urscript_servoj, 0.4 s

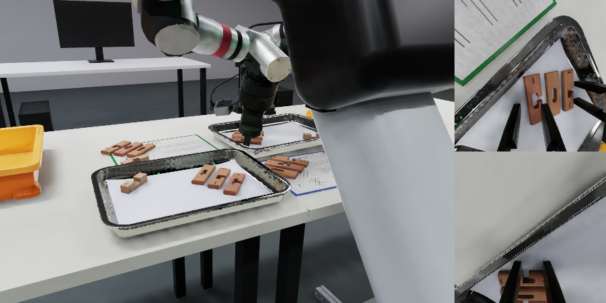R joints -75 -20 41 -36 -45 71 -27, 457 -144 19, 4 -3 -100, -59 -81 0, 29. L joints -75 12 -78 -70 27 69 -54, 361 -71 26, 39 -5 -92, 75 -55 35, 28. Camera -432 377 323, 84 -41 -35, -43 -90 1
servoj([-1.3011, -0.3575, 0.7134, -0.6340, -0.7835, 1.2329, -0.4787]) # right
rq_move(143) # right
servoj([-1.3031, 0.2087, -1.3537, -1.2248, 0.4760, 1.2051, -0.9394]) # left
rq_move(146) # left

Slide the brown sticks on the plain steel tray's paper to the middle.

servoj([-1.3004, -0.3540, 0.7104, -0.6318, -0.7949, 1.2446, -0.4773]) # right
rq_move(145) # right
servoj([-1.3197, 0.1943, -1.3468, -1.1941, 0.4915, 1.1974, -0.9245]) # left
rq_move(144) # left
